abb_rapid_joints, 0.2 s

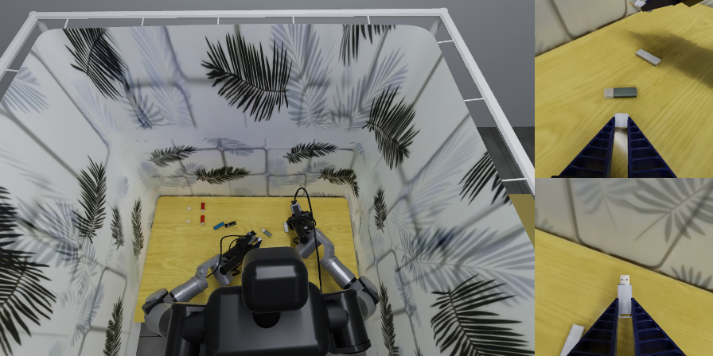R joints -21 -30 30 -96 2 45 -59, 518 -183 72, 82 11 -56, 24 -95 17, 17. L joints -22 37 -53 -95 4 18 59, 398 9 30, 61 -61 -51, -72 -70 -2, 17. Camera -82 0 1422, 51 -4 -86, -7 -100 0
T_ROB_R: MoveAbsJ [-21.3,-30.2,30.3,-96.1,1.8,45.1,-59.5], vmax, fine, tool0;
T_ROB_R: g_MoveTo 17.1;
T_ROB_L: MoveAbsJ [-21.9,37.0,-53.4,-95.0,3.6,17.9,59.5], vmax, fine, tool0;
T_ROB_L: g_MoveTo 17.0;

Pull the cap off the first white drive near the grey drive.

T_ROB_R: MoveAbsJ [-26.5,-29.9,25.4,-85.7,-7.3,46.5,-57.0], vmax, fine, tool0;
T_ROB_R: g_MoveTo 0.0;
T_ROB_L: MoveAbsJ [-21.2,34.1,-53.0,-90.4,2.7,15.7,59.4], vmax, fine, tool0;
T_ROB_L: g_MoveTo 0.0;
